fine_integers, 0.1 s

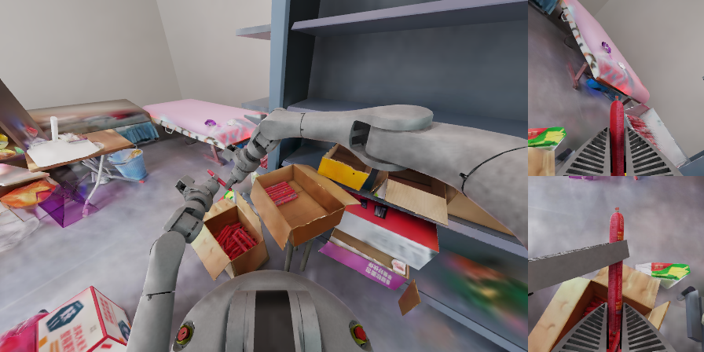R 619 186 512, 26 50 -82, 90 -43 3, 15. L 643 247 549, 97 2 -23, 19 -64 74, 15. Base. Camera 38 24 987, 81 0 -58, 0 -100 0
61901,18566,51241,-23116,-14797,-7395,1525,64341,24719,54902,19227,9171,15399,1542,0,0,0

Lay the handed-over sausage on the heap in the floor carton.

61969,18567,51262,-23116,-14797,-7395,963,64462,24918,54844,19282,9121,15441,741,-9,1,-6
